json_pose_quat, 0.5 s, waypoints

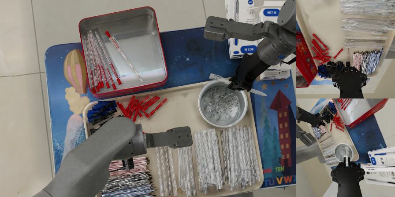R 340 -162 116, -23 39 -89, 87 -32 -37, 9. L 223 96 18, 0 0 -100, -100 -8 0, 0. Camera 158 52 1198, 15 -2 -99, -11 -99 0
{"right": {"position": [0.340, -0.162, 0.116], "rotation": [0.235, -0.814, -0.531, -0.009], "gripper": 0.009}, "left": {"position": [0.223, 0.096, 0.018], "rotation": [0.001, 0.736, -0.677, 0.001], "gripper": 0.000}}

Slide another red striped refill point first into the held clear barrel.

{"right": {"position": [0.340, -0.163, 0.116], "gripper": 0.000}, "left": {"position": [0.222, 0.093, 0.018], "rotation": [0.003, 0.736, -0.677, 0.002], "gripper": 0.007}}
